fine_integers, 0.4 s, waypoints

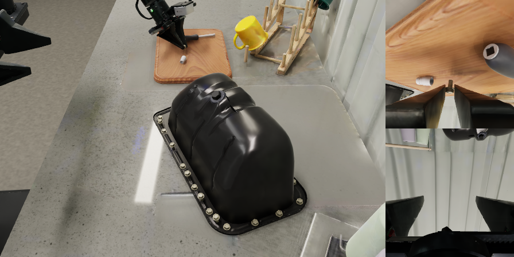R 246 -265 298, 99 -6 -10, 6 100 -4, 86. L 474 243 44, 52 -45 -72, 59 80 -8, 11. Camera 433 -729 545, 6 76 -64, 100 -7 0
24642,-26525,29800,147,16680,-776,8580,47395,24258,4398,7138,23022,-3898,1102

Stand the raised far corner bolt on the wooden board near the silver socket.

24642,-26524,29805,147,16679,-776,8580,47671,23971,3433,7148,23024,-3890,482
